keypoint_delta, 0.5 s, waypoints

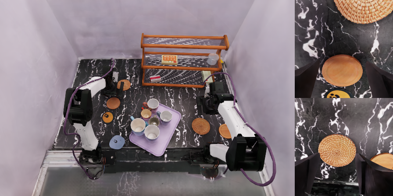R 303 846 416, -4 92 39, 100 2 5, 61. L -248 907 579, 6 93 36, 99 -1 -14, 87. Camera 942, -2 85 52, 100 3 0

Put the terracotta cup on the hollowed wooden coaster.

R440489522513503483470501498 L500522503503503492495502495
